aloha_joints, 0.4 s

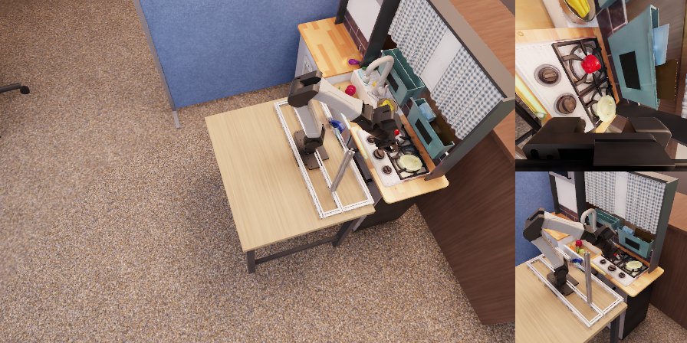R joints -31 67 41 -22 -17 -94, 288 -162 257, 69 -7 -72, 67 -32 67, 22. Camera -442 -696 1454, 13 44 -89, 96 -29 0
[-0.537, 1.171, 0.710, -0.389, -0.300, -1.636, 0.29]

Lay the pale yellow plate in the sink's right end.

[-0.659, 1.218, 0.680, -0.345, -0.375, -1.937, 0.29]
